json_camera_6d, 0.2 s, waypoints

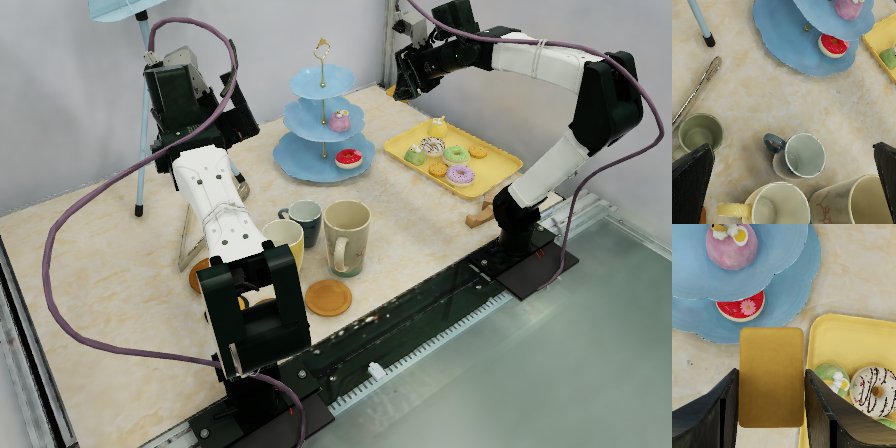R 145 -296 1178, -61 -1 79, 67 -53 52, 35. L -181 -156 896, 8 -42 91, 91 -34 -23, 89. Camera 797, 0 -75 -66
{"right": {"position": [0.145, -0.296, 1.178], "rotation": [-0.416, -0.845, -0.335, 0.670, -0.534, 0.515], "gripper": 0.035}, "left": {"position": [-0.181, -0.156, 0.896], "rotation": [-0.399, -0.845, -0.355, 0.914, -0.335, -0.230], "gripper": 0.089}}

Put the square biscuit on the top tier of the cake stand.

{"right": {"position": [0.102, -0.309, 1.171], "rotation": [-0.398, -0.845, -0.357, 0.678, -0.533, 0.506], "gripper": 0.028}, "left": {"position": [-0.181, -0.156, 0.896], "rotation": [-0.399, -0.845, -0.356, 0.914, -0.334, -0.230], "gripper": 0.089}}
